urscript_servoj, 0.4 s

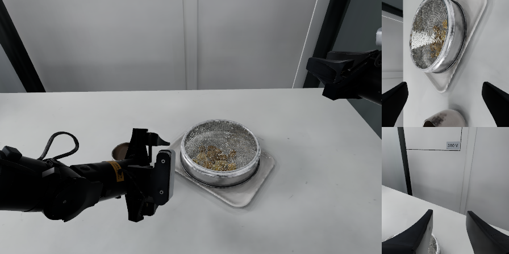R joints -19 84 -43 -67 -58 49, 398 -256 296, 86 50 -5, 50 -86 -1, 40. L joints -39 96 -37 -4 -19 72, 322 40 100, 65 -47 -60, -66 5 -75, 99. Camera -1 -31 488, 76 2 -65, 1 -100 -2
servoj([-0.3279, 1.4648, -0.7465, -1.1618, -1.0038, 0.8589]) # right
rq_move(153) # right
servoj([-0.6754, 1.6827, -0.6479, -0.0757, -0.3389, 1.2564]) # left
rq_move(2) # left

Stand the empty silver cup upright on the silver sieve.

rq_move(152) # right
servoj([-0.5972, 1.6075, -0.4668, -0.0485, -0.5403, 0.9188]) # left
rq_move(1) # left
